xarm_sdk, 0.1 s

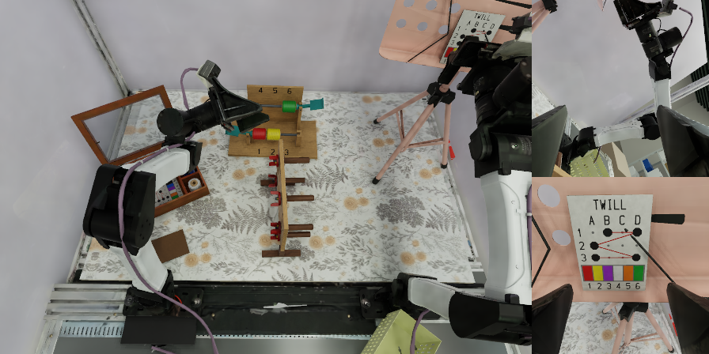R 389 -366 475, 98 -21 4, -21 -98 0, 86. L 356 61 354, 23 -92 31, -44 19 88, 86. Camera -125 44 896, 50 0 -87, 1 -100 1
right.set_servo_cartesian([388.6, -365.7, 475.4, 2.6, -87.7, 165.1])
right.set_gripper_position(842)
left.set_servo_cartesian([355.5, 60.5, 353.7, 70.6, -21.1, 21.0])
left.set_gripper_position(843)

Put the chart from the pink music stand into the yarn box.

right.set_servo_cartesian([408.5, -368.6, 474.8, 11.9, -87.3, 153.4])
right.set_gripper_position(848)
left.set_servo_cartesian([355.5, 60.5, 353.7, 70.6, -21.1, 21.1])
left.set_gripper_position(849)
